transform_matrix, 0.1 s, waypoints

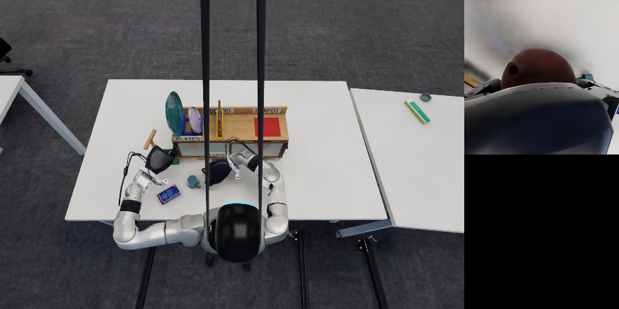R 268 86 67, 21 22 -95, -79 61 -3, 88, tips -24 30 118, -27 132 119, -53 46 56. L 273 277 197, 51 12 -85, 61 -75 26, 40, tips 10 59 125, 15 114 123, 51 52 62. Camera -139 14 1049, 46 0 -89, 4 -100 2
right matrix: -0.574 -0.792 0.208 0.268 -0.761 0.610 0.222 0.086 -0.303 -0.031 -0.953 0.067; gripper: 0.088; thumb: -0.024 0.030 0.118; index: -0.027 0.132 0.119; middle: -0.053 0.046 0.056
left matrix: 0.608 0.607 0.512 0.273 0.648 -0.752 0.122 0.277 0.459 0.257 -0.851 0.197; gripper: 0.040; thumb: 0.010 0.059 0.125; index: 0.015 0.114 0.123; middle: 0.051 0.052 0.062

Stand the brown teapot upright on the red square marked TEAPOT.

right matrix: -0.571 -0.795 0.207 0.268 -0.754 0.607 0.250 0.090 -0.324 -0.014 -0.946 0.074; gripper: 0.044
left matrix: 0.610 0.606 0.510 0.273 0.647 -0.753 0.121 0.277 0.458 0.256 -0.851 0.196; gripper: 0.046; thumb: 0.009 0.060 0.124; index: 0.014 0.113 0.123
